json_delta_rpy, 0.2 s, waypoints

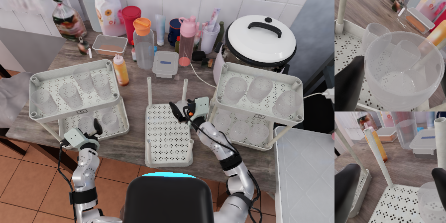R 433 -56 231, 85 50 -16, 42 -83 -35, 71. L 365 298 164, 92 29 -27, 39 -82 42, 69. Camera -4 6 907, 51 -1 -86, 1 -100 2

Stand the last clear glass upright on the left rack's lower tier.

{"right": {"position": {"x": 14.6, "y": -25.7, "z": -52.7}, "rotation": {"roll": -19.0, "pitch": 3.2, "yaw": -4.1}, "grip": 0.94}, "left": {"position": {"x": 4.3, "y": 68.7, "z": -31.9}, "rotation": {"roll": 16.2, "pitch": 11.8, "yaw": 17.3}, "grip": 0.72}}
